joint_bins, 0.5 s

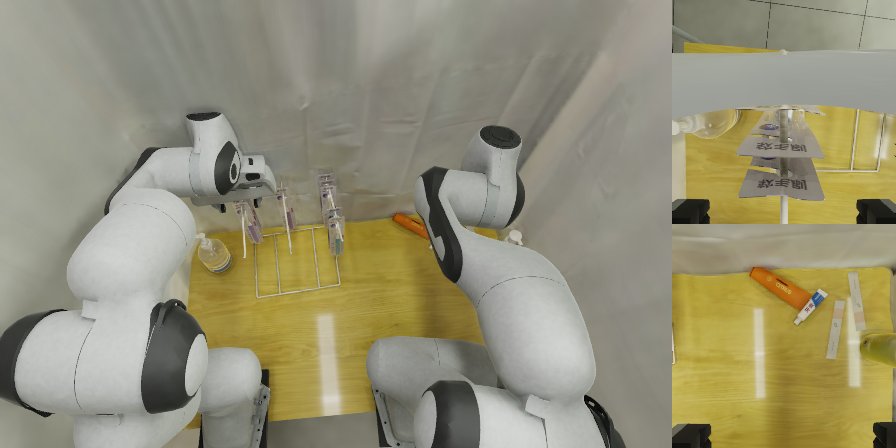R joints -7 -36 -11 -152 -8 116 31, 329 -348 347, -2 0 -100, 3 -100 0, 78. L joints 4 -16 -10 -139 -5 115 35, 412 179 318, -15 -2 -99, 12 -99 0, 74. Camera -91 -42 1126, 48 -2 -88, -5 -100 -1

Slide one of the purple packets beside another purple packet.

128 128 128 128 128 128 128 255 128 129 128 128 128 129 127 239
